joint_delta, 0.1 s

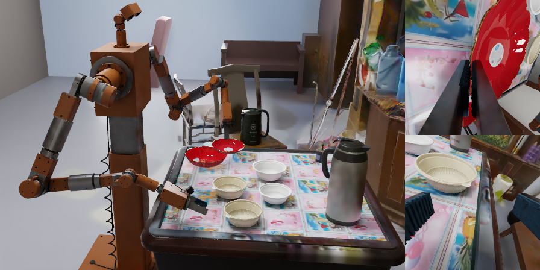R joints 68 -70 -85 -118 12 30 -8, 376 -391 86, 92 0 -40, 12 -95 28, 88. L joints -103 -64 104 -119 -61 96 -47, 424 298 104, 10 -58 -81, 14 -80 59, 2. Camera 518 -1777 871, -10 93 -34, 99 10 0

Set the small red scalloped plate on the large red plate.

L563505513373537532425498
